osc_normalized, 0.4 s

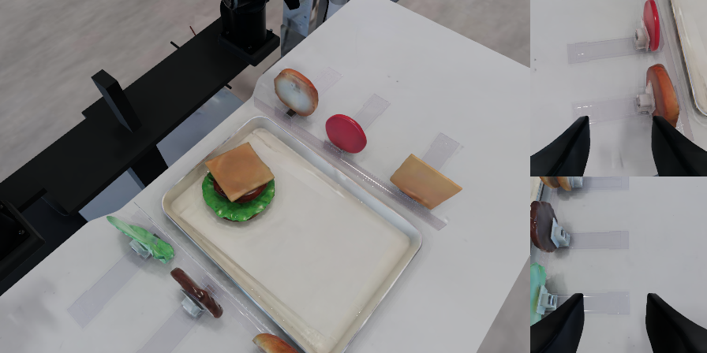R 159 -285 203, 65 9 -75, 3 -100 -10, 40. L 149 281 193, 60 -8 -79, -13 -99 0, 40. Camera 444 -132 544, -32 33 -89, 75 67 -2

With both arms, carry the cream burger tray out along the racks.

[0.164, 0.261, 0.021, -0.005, 0.161, 0.056, 0.59, 0.154, -0.186, 0.002, 0.004, 0.153, -0.012, 0.60]
